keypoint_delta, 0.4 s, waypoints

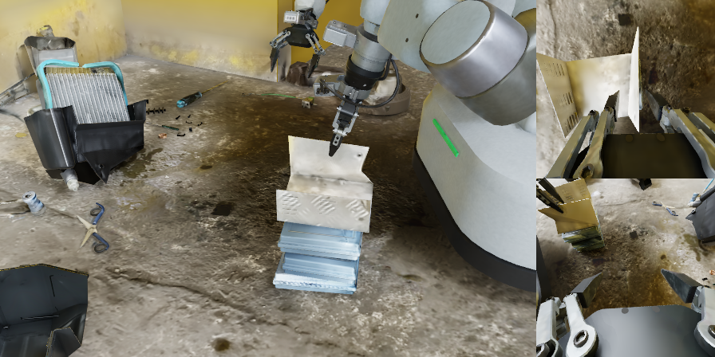R 53 441 1220, -27 79 -54, -89 0 45, 100. L 133 480 910, -23 96 13, 29 -6 96, 46. Camera 691, 0 52 85, 100 0 0

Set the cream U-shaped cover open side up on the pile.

R500500500504500498496501502 L503474499504499510499501495
